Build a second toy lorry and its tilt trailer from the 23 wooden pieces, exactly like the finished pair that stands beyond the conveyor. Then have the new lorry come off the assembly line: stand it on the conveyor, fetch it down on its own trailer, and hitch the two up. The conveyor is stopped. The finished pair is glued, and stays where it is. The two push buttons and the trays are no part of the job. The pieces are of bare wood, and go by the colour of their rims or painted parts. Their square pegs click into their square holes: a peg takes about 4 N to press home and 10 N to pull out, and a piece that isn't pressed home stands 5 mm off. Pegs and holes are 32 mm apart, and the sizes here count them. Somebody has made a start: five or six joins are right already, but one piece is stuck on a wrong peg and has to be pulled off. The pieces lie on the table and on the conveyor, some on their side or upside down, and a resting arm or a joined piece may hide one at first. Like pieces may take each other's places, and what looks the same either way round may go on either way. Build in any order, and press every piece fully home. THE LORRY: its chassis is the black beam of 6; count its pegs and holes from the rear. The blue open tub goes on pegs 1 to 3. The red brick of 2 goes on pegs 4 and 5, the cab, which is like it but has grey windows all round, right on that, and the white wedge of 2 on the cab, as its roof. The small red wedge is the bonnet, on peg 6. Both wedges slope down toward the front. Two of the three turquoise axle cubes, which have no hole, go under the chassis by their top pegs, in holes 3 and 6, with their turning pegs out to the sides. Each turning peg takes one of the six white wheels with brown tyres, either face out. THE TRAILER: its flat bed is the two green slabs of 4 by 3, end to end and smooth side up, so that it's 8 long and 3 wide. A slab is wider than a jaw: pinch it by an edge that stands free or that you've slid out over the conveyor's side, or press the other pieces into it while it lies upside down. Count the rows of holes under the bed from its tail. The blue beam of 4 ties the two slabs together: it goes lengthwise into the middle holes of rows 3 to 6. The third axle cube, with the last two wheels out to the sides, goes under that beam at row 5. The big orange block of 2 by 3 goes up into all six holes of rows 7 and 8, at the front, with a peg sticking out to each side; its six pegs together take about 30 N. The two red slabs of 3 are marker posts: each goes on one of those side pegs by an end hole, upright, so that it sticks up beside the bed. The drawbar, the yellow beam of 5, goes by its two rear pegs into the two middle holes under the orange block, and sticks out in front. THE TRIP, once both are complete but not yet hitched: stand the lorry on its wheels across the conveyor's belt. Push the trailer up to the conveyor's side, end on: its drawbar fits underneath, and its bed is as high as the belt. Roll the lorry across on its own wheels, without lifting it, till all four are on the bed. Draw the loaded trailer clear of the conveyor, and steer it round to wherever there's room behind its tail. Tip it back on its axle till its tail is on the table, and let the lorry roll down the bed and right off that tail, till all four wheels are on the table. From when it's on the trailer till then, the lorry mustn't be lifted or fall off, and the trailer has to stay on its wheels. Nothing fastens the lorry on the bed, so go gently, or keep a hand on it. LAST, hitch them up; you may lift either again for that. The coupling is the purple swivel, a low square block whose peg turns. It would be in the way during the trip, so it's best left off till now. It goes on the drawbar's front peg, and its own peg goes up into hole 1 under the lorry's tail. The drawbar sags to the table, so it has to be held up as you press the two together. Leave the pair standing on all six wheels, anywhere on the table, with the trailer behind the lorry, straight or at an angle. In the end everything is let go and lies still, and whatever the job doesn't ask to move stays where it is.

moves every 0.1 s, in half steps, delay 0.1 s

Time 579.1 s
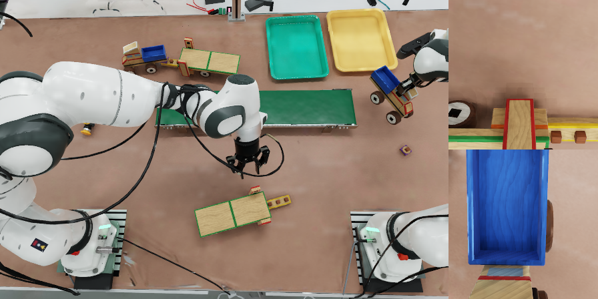C572 R648716373500600500588500547032e637586272 L513724300509588452596506529053e407607299

R500506502 L518490488498506496500
R500504502 L512494490
R500504504 L506498494
R500504504
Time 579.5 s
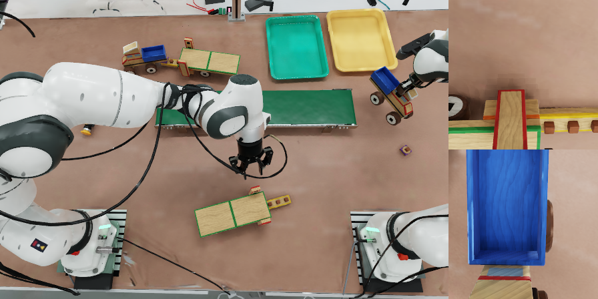C572 R648716372500600499588500547032e637586272 L515722299510588453596504527053e407607299

R500504504
R500504504 L500504500
R500502504
R500502504
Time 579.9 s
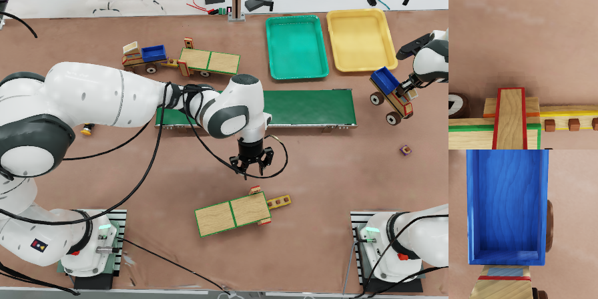C572 R648716372501600499588500547032e637586272 L515722298509587452596504526053e408607299

R500500504
hold
hold
hold
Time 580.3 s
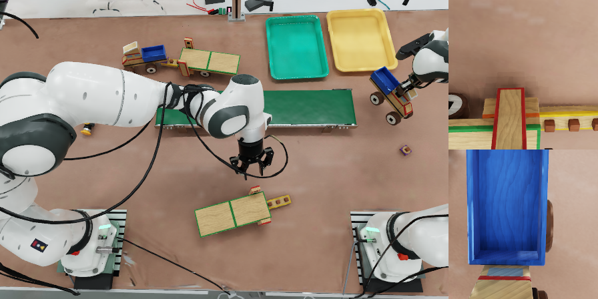C572 R648716372501600500588500547032e637586273 L515722298509587451596504526053e408608299

L498504498
L498508496
L500520490
L500530484
L502542476
L504550472
L506554472
L504554476
